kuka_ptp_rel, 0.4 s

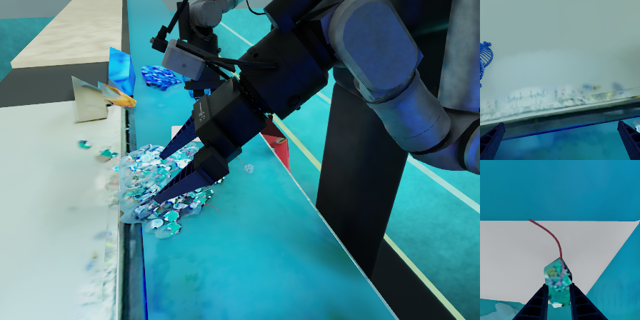R joints -12 -73 29 -103 -79 62 26, 270 -335 47, 2 17 -98, -99 10 0, 20. L joints -8 10 8 -138 14 85 93, 438 234 237, 80 -9 -59, -14 -99 -5, 103. Camera 445 614 481, -24 -82 -52, -96 28 0

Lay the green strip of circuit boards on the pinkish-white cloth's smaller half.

R: PTP_REL {A1 -0.28, A2 2.80, A3 1.65, A4 3.55, A5 1.70, A6 -1.55, A7 -2.40}
R: GRIP(11.5)
